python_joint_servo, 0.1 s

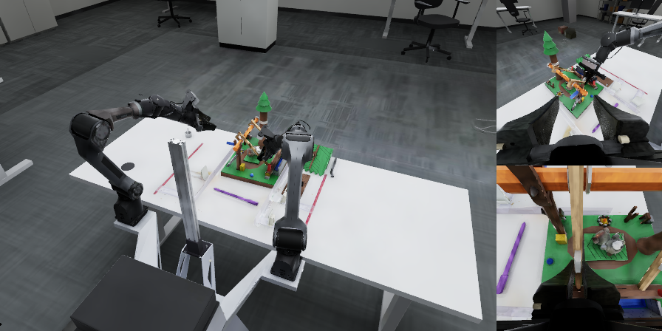R joints 14 133 -98 47 62 -101, 434 -40 87, -1 60 -80, 100 2 0, 12. L joints -6 68 -48 -62 37 72, 322 132 278, 63 -58 -52, -68 -73 0, 59. Camera -614 -423 926, 72 31 -62, 38 -92 -1
right.servo_j([0.245, 2.317, -1.716, 0.821, 1.078, -1.771])
right.gripper.move(0.012)
left.servo_j([-0.111, 1.185, -0.840, -1.081, 0.644, 1.252])
left.gripper.move(0.059)

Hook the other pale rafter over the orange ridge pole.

right.servo_j([0.238, 2.319, -1.708, 0.817, 1.076, -1.768])
right.gripper.move(0.000)
left.gripper.move(0.060)
